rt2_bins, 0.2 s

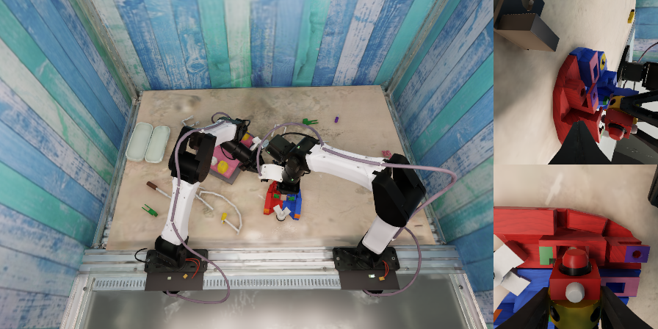R 226 -55 71, 5 11 -99, 98 -18 3, 36. L 299 4 47, -45 -76 -46, -25 -39 89, 0. Camera -176 59 924, 50 1 -86, -1 -100 -2

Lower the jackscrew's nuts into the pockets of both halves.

0 128 129 128 128 128 128 255 128 128 128 128 128 128 254
